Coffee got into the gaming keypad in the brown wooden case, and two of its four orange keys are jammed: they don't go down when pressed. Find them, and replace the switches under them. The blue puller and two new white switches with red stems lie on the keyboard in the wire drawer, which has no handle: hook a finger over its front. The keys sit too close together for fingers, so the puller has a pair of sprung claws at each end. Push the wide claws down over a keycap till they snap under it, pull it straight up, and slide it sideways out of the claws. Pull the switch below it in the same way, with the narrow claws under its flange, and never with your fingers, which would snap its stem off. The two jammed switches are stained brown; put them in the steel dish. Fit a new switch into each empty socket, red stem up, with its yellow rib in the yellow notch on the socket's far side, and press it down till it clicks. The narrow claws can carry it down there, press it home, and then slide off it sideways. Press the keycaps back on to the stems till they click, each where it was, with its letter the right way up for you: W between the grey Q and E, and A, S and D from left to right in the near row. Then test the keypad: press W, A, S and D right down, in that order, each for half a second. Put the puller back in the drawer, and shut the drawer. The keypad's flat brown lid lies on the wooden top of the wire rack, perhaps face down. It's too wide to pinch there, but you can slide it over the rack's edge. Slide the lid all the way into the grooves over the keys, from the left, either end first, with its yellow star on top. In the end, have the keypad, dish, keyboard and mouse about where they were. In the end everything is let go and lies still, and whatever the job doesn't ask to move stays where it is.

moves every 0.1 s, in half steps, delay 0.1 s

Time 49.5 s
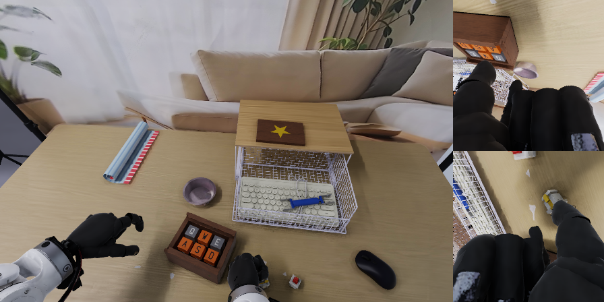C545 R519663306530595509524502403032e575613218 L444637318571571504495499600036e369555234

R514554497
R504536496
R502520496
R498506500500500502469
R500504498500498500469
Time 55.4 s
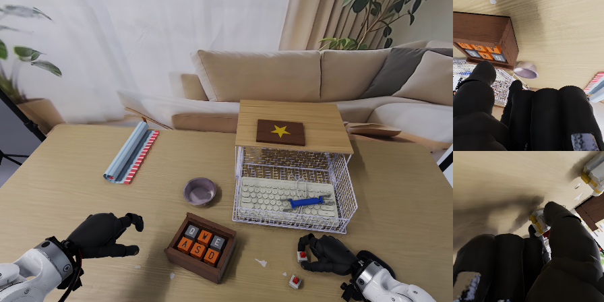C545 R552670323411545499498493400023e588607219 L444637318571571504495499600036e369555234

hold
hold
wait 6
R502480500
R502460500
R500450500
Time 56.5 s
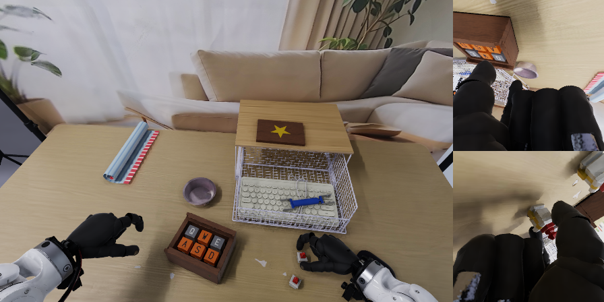C545 R552667323410544499498493400031e589606218 L444637318571571504495499600036e369555234

R500452498
R507442505503496490500
R511432513506492477500
R510426523509490471500
R509432527509490467500
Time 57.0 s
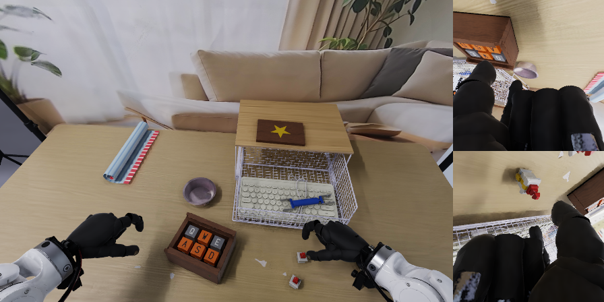C545 R553653325416554497501496400031e595601216 L444637318571571504495499600036e369555234

R504442538509490465500
R499444550509490465500
R494456561505492467500
R491466569505492465500
R487482574503492468500e505500588
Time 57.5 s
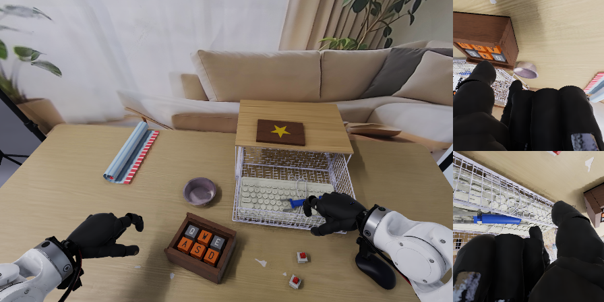C545 R555641336437578494508499400031e600598225 L444637318571571504495499600036e369555234

R486494578501494470500e495502591
R491502555500496478500
R491508549498496482500
R495518549496498478500
R493516549496498482500
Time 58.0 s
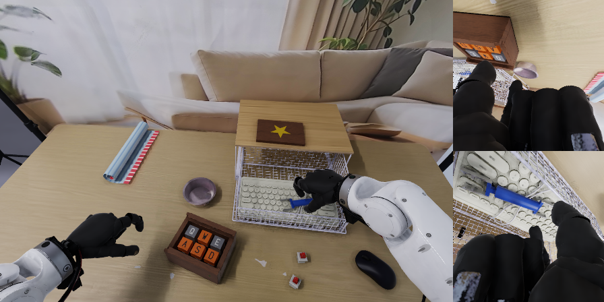C545 R553642351458590491512495401031e599599243 L444637318571571504495499600036e369555234

R493508533497498488500
R496514522497498490500
R498518520497498490500
R498518516497500492500
R497512512497500494500
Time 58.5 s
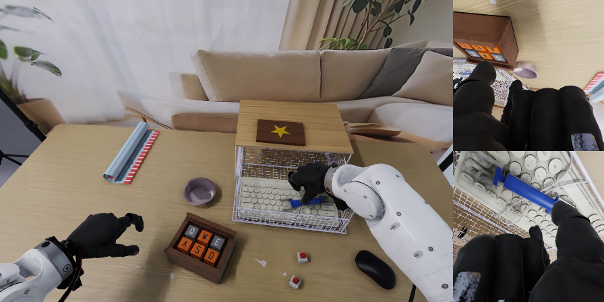C545 R553646359469594488513492401031e594599253 L444637318571571504495499600036e369555234

R499512510497500494500
R499512510497498494500
R497512510498498496500
R499512510498500496500
R499510506
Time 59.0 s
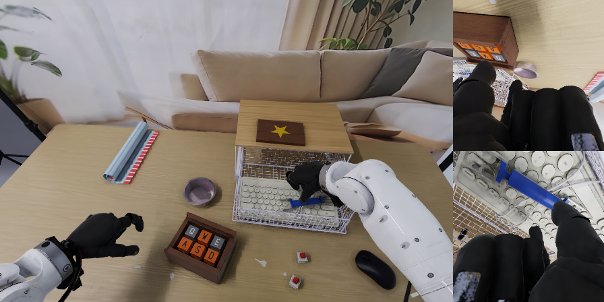C545 R553648362473595486513489401031e592599257 L444637318571571504495499600036e369555234

R496504502
hold
hold
hold
hold
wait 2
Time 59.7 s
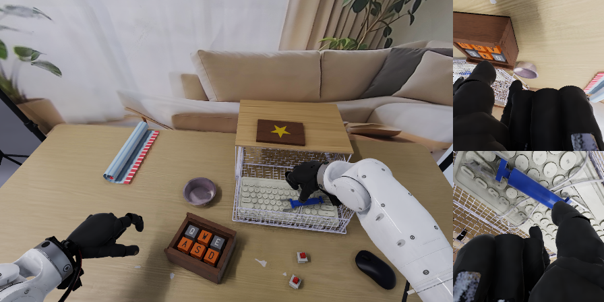C545 R553649362474595486513489401031e591600257 L444637318571571504495499600036e369555234

hold
R503518494500500498500
R505534489500500496500
R502544484
R500544482
R501532486
R501520490
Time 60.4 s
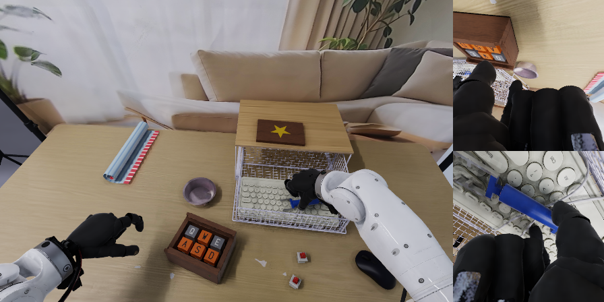C545 R554656360476596486513489401031e591601256 L444637318571571504495499600036e369555234

R499516490498500500467
R499514490498500500467
R503512492498500498488
R503512492498500498487
R503512492498500498487
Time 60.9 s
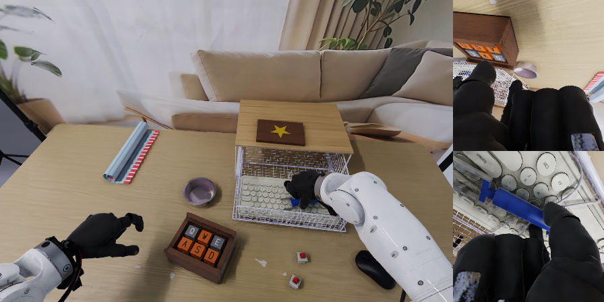C545 R553657360476596487513490401016e591601255 L444637318571571504495499600036e369555234

R497484492
R493458491
R488434499
R488426505
R492452505
R498480504
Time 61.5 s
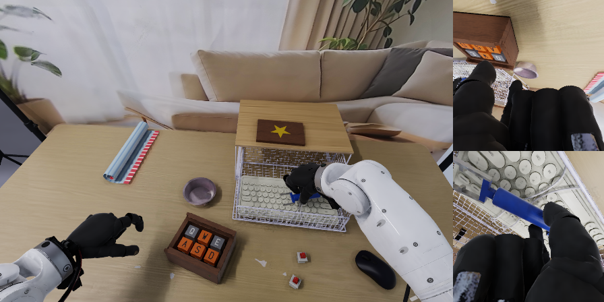C545 R551646359476596485513488402016e593600255 L444637318571571504495499600036e369555235

hold
hold
R498490496 L527490507488506497500
R493482493504498502490 L556480513476512496500
R493486495 L552470519483510496500
R493488489510490501490 L550468521485510495500
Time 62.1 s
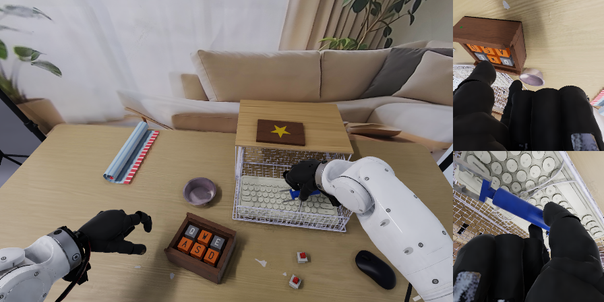C545 R550643358476596487514490401016e594599255 L449636319571570493499511599036e369558237

R488484483516482500490 L560472520479512496500
R492488483514484501490 L555470525483510496500
R490488479514484501490 L551470527483510496500
R487486475518480500490 L557470526479510496500
R487488475516482500490 L555468527483508496500
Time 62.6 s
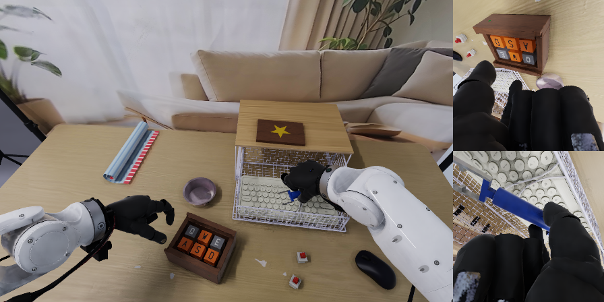C545 R547639355476597496527503404016e598597249 L463631322572564473509530595036e372566244

R487490473514484501490 L555470527483510496500
R483486470516482500490 L559472526479512496500
R485488469516482500490 L555470529483510496500
R485488467516482500490 L555470529483508496500
R482486464516480500490 L561472528479510496500
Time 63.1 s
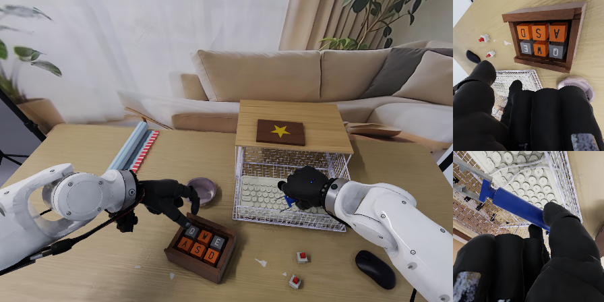C545 R544635348475597508542518411016e603594241 L477624327570555455519546587036e381575259

R482488466514482501490 L557472524481510496500
R482488466516482500490 L557472526479510496500
R480486462518480500490 L561474526478510496500e567518566
R482488464514484501490 L555476525481508496500e562512556
R482488464514484501490 L555474525479508496500
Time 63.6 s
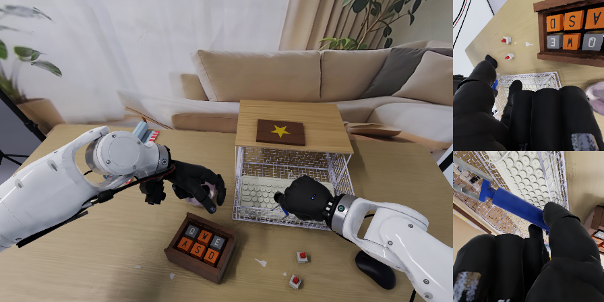C545 R539631340473594518555531423016e608589234 L492618332566542438529561573036e395580275

R478484460518480500490 L561474524476512496500
R482488466516482500490 L554478521481510496500
R480488464516482500490 L552478521479510496500
R478484458520478500490 L558476518474512497500
R482488466514484501490 L546480515482508498500
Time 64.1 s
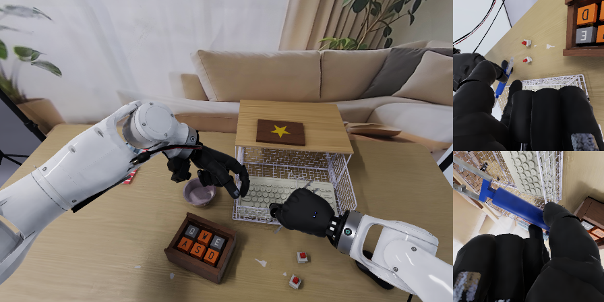C545 R534627331468591528567542439016e612583229 L506613336561526425538574556036e412579288

R482490466514482501490 L544482516479510496500
R476482460520478502490 L549482511474512497500
R483490470512484501490 L541486510482508498500
R485492471512486501490 L529490507486506497500
R483486470516484500490 L528490503482508498500
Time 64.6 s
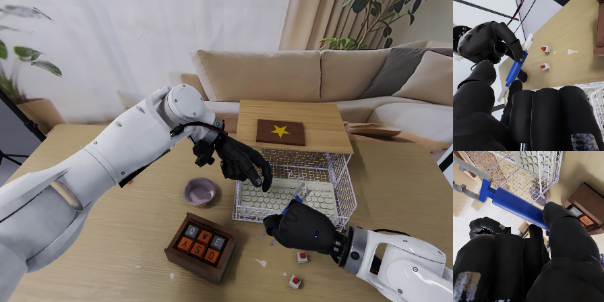C545 R529624323463586536575550457016e615578227 L517608338554509416545581538036e431574296

R485488469512484501490 L532490501482508498500
R490492481508490501490 L519494504490504499500
R493494487508492499490 L510496501
R490492485508490499490 L510496497498502500500
R490492485508490501490 L512496495
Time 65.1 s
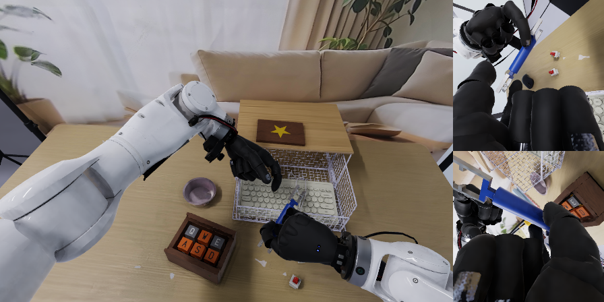C545 R526621318459582540579554470016e616576226 L522607338550500413547584527036e443570298

R492494485506492501490 L510496495498500498500
R493498487506494501490 L508496495
R493496487506492499490 L510498495498502500500
R493496487506492499490 L508500495e508488503
R495496490 L506498497
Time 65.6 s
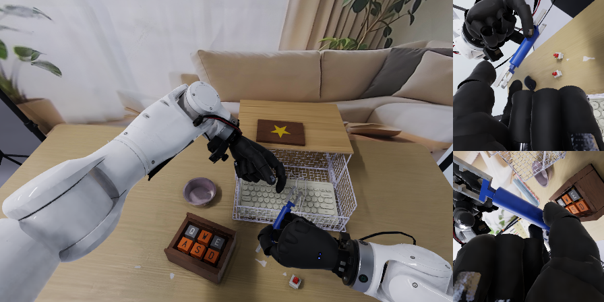C545 R524620315456579542580556479016e616575226 L525606337549498413548584525036e444569298

R497500494 L498504500
hold
hold
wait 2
L505516485498500498500
L511532469
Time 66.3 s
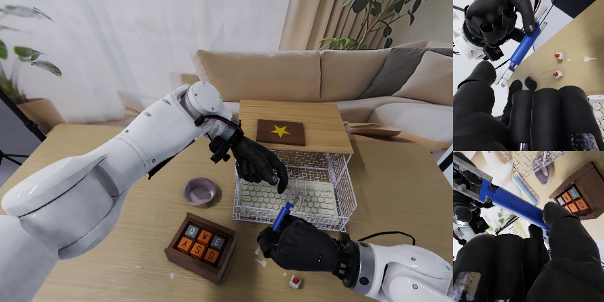C545 R524619314455579542580556481016e617574226 L525606336549498413548584525036e444569298

L507528473
L507524473498504498500
L510524475
L507528473498502498500
L504520483
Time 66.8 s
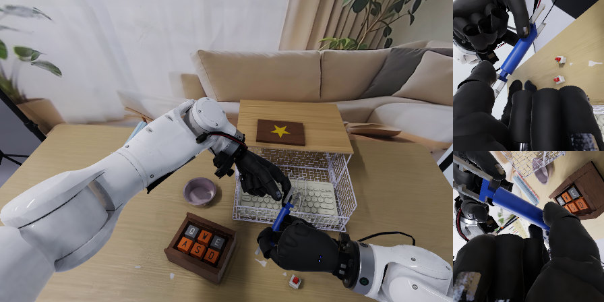C545 R524619314455579542580556481016e617574226 L528612330548496412550584524036e441574297

L506510483
L508502483
L506502481
L503504490
L503504490
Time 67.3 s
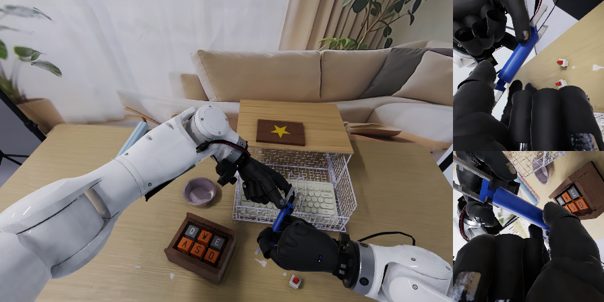C545 R524619314455579542580556481016e617574226 L529614327548496412550583523036e439577295

L507502487
L506502483
L507502485
L503504492500500500464
L500504496500500500464
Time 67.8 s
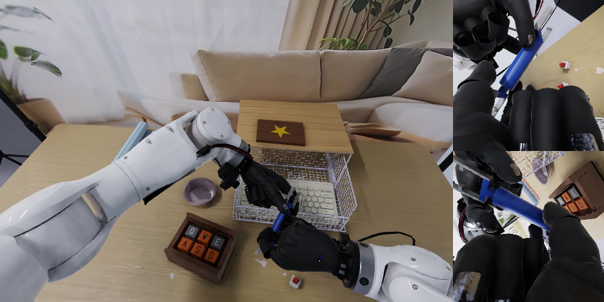C545 R524619314455579542580556481016e617574226 L531614324548496412550583523017e438578295

L498504498500500500486
L498504500500500500486
L498504500498500500486
L498504500
hold
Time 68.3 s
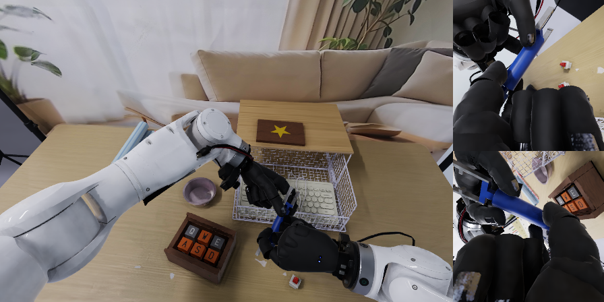C545 R524619314455579542580556481016e617574226 L531614324548496412550583523017e438578295

hold
hold
R500498502500500500526
R500498502500500500526
R500498502500500500518
L502494500
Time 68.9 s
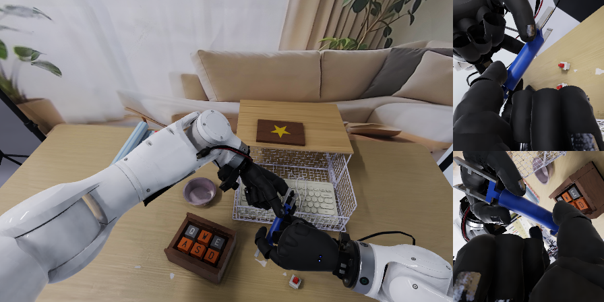C545 R524619314455579542580556481035e617574226 L530615324548495412550584523017e438578295

L502494500
L502496500
hold
R507488491
R515474484
R518466480
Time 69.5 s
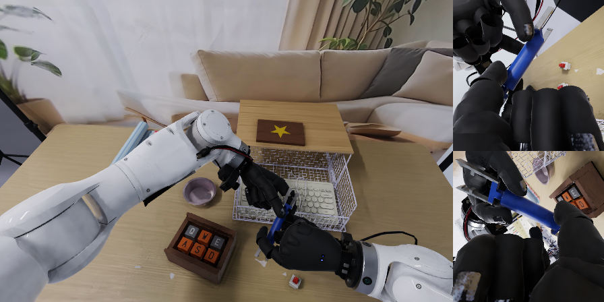C545 R526616313455579542580556480035e618569227 L530614324548495412550584523017e436579294

R516468476
R504482478494502503500 L480508502512494499490
R490500477486504505500 L458516502522488498490
R482508484477510508523 L451522495522488498490
R479508488471514511523 L463518490518492498490
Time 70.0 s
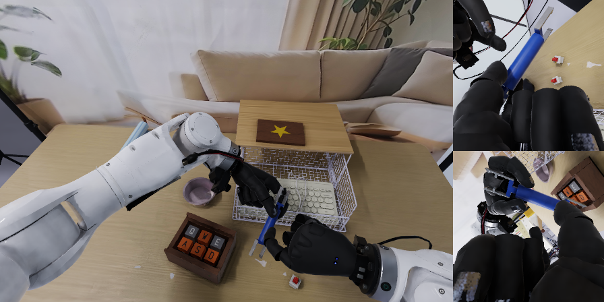C545 R527613310455580539578557473041e621557229 L525616325553504415549580534017e428581292

R473508491471516513511 L467516489516492498490
R471510491471516515500 L467518493514492499490
R465512491471516515500 L467520493514492499490
R465514491469518515500 L467518493516490496490
R461512490469518515500 L465516493518490496490
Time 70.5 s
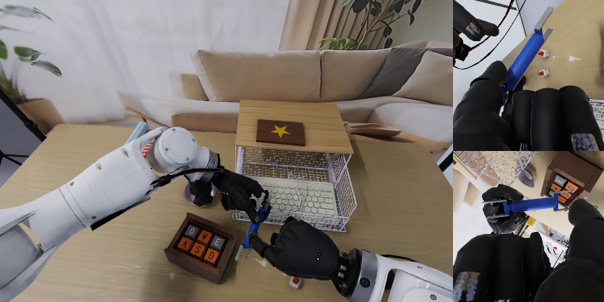C545 R521617308451584523566553446057e619566225 L517620324560515422547573550017e414584285

R461514488471516515500 L465516493518490496490
R459514488471516515500 L467514495516490496490
R461516490471518513500 L467514495516490496490
R459516488471518515500 L468512497518490496490
R461516490469518515500 L468512497518490496490
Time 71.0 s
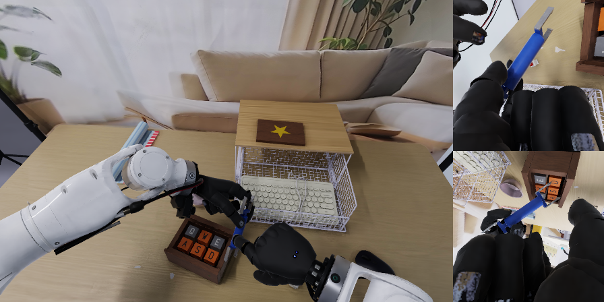C545 R513623305444583508549541423057e613580221 L508623325569525432543562566017e401586276

R463518490469518513500 L468510497518488496490
R463516490471518513500 L470508497518488496490
R463516488471518515500 L470508499518488496490
R465516489471518515500 L470506501520488496490
R467520489471520513500 L470506501520486496490
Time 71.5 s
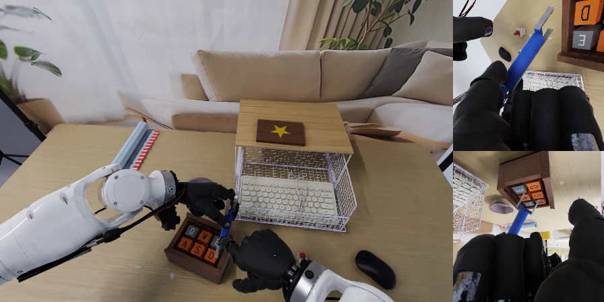C545 R504629303436576496531521407057e604593217 L500625326577533445536548580017e392586266

R471522491471520513500 L470506501518486496490
R473522489469518513500 L472506501518486496490
R477524490469520513500 L472504503520486496490
R479522492471520513500 L474504501521486494490
R479524490469520513500 L474504501519486494490
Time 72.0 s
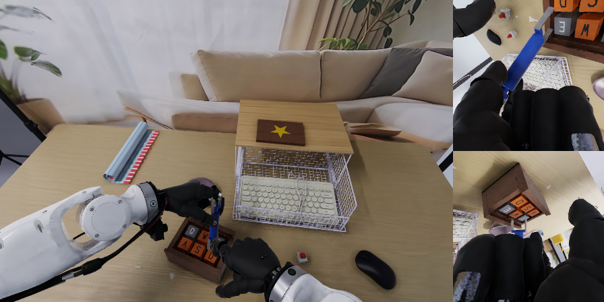C545 R498635300426567488513497401057e594601214 L492625329585539464526530592017e385585257

R483526490469520511500 L476506500519486494490
R485526489469520511500 L478506502521484494490
R487526491469520513500 L480510500520484496490
R489526493473520513500 L484510498518484496490
R496516498482514506500 L490508497510490497490e502512476
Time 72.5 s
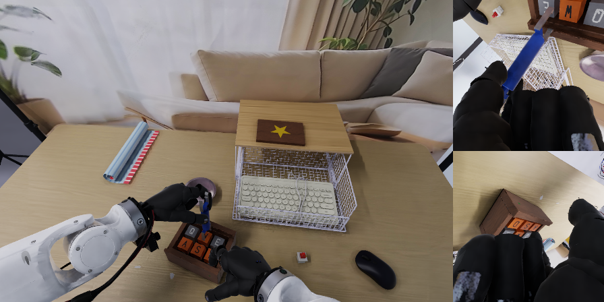C545 R494641298417554485498471404057e585606211 L486625331591539485512509599017e382584249

R498514498488508503500 L495512494506496497490e502512482
R498514500492506505500 L496510498506496497490
R500516500492506503500 L496514498504496498490
R500514498492506503500 L496514498504496500490
R498514498492506503500 L496514498504496500490
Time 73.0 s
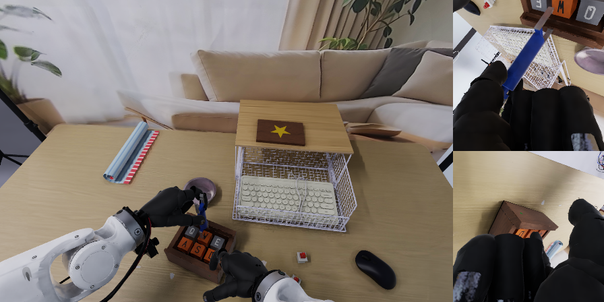C545 R493645297414550485493461408057e581608209 L484626331592538493506501600017e382586245

R500516498492506503500 L496514498504496498490
R500510500496504502500 L498512498
R500504502 L502508496
R500500500 L502504496
L504504496
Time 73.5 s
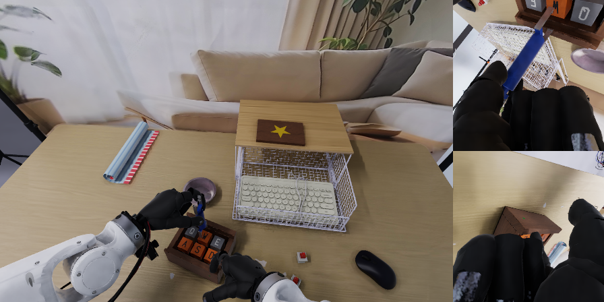C545 R493648297414548486491458410057e580608209 L483628331593538496504500600017e382587245

L504502496
L504502496
L502502498
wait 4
R500510504 L502510498498502502490
R499522508 L502520496496506504490
R501522506 L502526498
R502512502 L498526502
R502508500 L498528502
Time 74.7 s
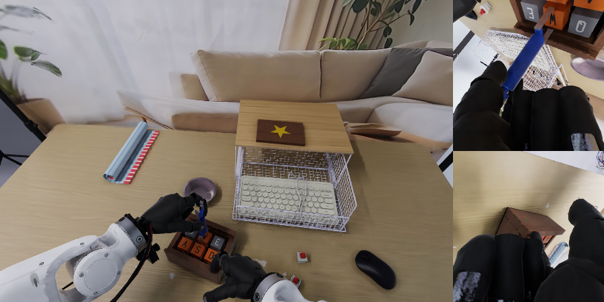C545 R493650298413548486491458410057e579609209 L484632330592539493507501600017e383588245

R502510498 L498532502
R502510498 L498530500
R502510498 L498522500
R502510498 L498516500
R502508498 L500518500
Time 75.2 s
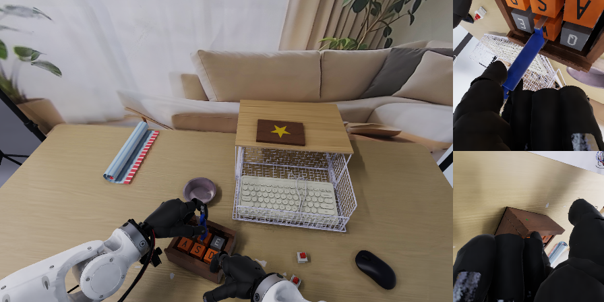C545 R493650298413548487491459409057e579609209 L484638330592539493507501600017e385590245

R504508498 L500510500
R504508498 L500502500
R502508498 L498496500
R502508498 L498494500
R502508498 L498494500
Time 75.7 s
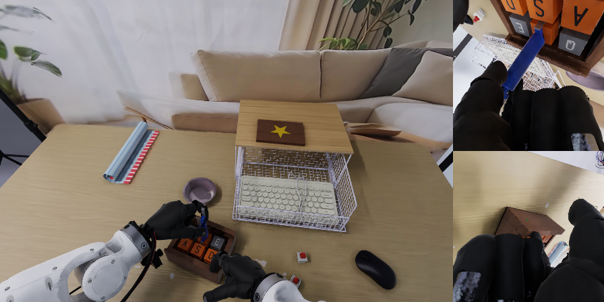C545 R493650298413548487491459409057e579609209 L484639330592539492508501600017e385591245

R502508498 L498492502
R504508498 L498492502
R504508498 L498492502
R502508498 L498490504
R502508498 L498490504
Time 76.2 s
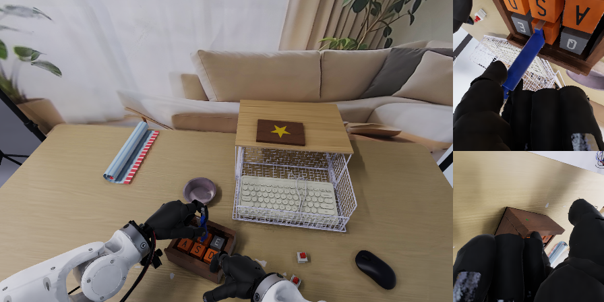C545 R493650298413548487491459409057e579609209 L484639330592539492508502600017e385590245

R504508498 L498490504
R504508498 L496490504
R502508498 L496486504
R502508498 L498482504
R504508498 L498464504
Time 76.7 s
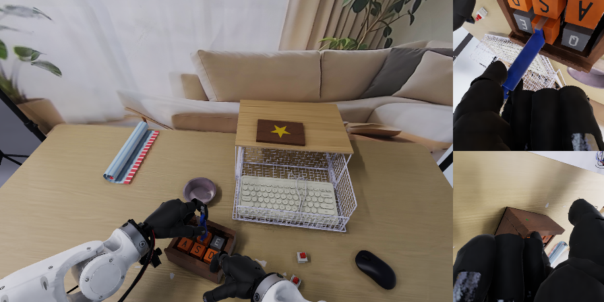C545 R493650298413548487491459409057e579609209 L484637330592539492508502600017e384589245

R504508498 L498452504
R504508498 L498458504
R502486498 L498448504
R500464498 L498430504
R498468502 L499444506
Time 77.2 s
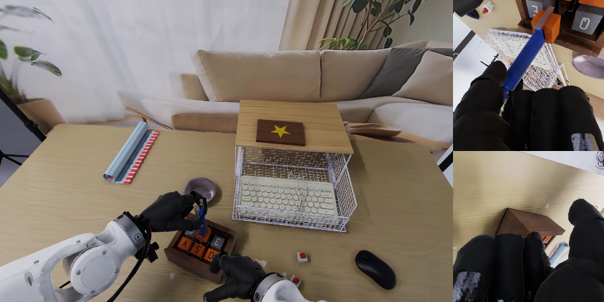C545 R493649297413548486491457410057e579609209 L484627330592539492507503600017e382586245

R498480504 L498474502
R500494502 L498496502
R500496502 L498496502
R500496502 L498496502
R500496502 L498496502
R500496500
hold
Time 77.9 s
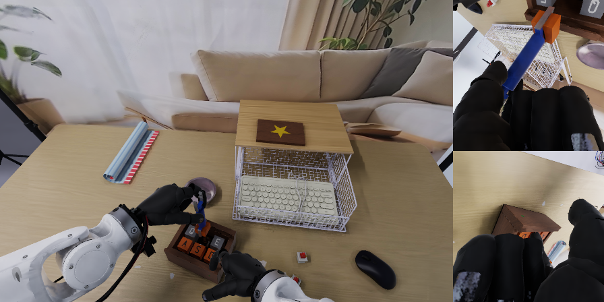C545 R493646298413548486491458410057e580608209 L484622330592539493507502600017e380584245

hold
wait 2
R516488494508510497500 L517490488498508502490
R529478489518520494500 L534480476495514507490
R544482481519524494485 L551486467495518507490
R558492478519526494485 L562500462496520504490
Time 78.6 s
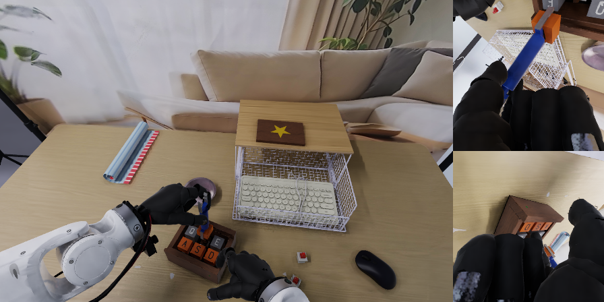C545 R497643298414551499481467408055e581605203 L488620327590542486513504599017e381584246

R565502485517526492495 L565520463498518502490
R563510490516524494500 L561528468498514500490
R544508496512516497500 L540526476496510500490
R537522506510518497500 L536534478498510498490
R540528522516524496500 L542546478502510496490
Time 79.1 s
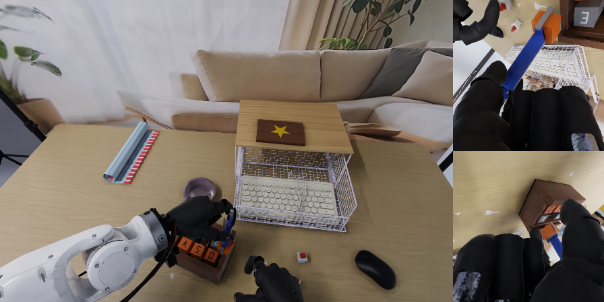C545 R511643297419553525461483410044e582597190 L501624319586543474526506596017e386589250

R530528515510518497500 L534540480500508498490
R516536522510518497500 L526546481500508496490
R512540535514520499500 L524550483501508494490
R505542532510518501500 L520552482500506496490
R500536524508512499500 L513542487
